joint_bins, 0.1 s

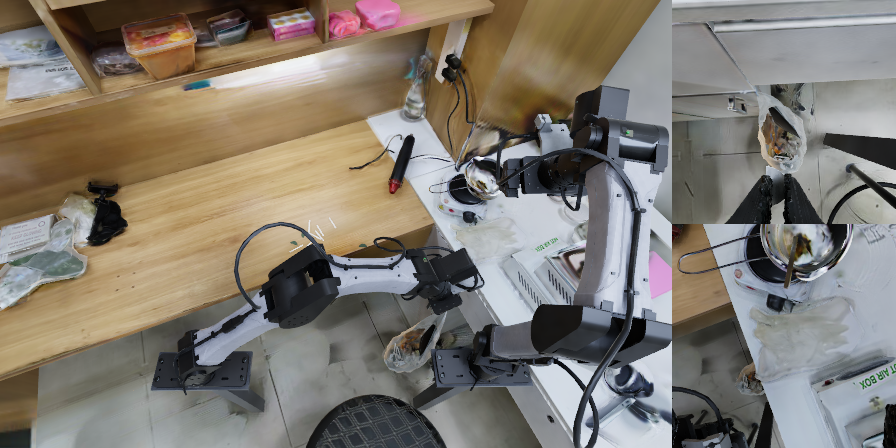R joints -14 78 100 -85 -5 -13, 276 -361 308, 45 -1 -89, -1 -100 1, 94. L joints -74 143 115 -32 -1 -1, 168 -264 7, 14 -48 -87, -96 -29 0, 9. Camera -162 17 857, 54 -1 -84, -1 -100 0

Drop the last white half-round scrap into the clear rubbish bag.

128 128 128 128 128 128 255 128 128 127 128 128 128 22
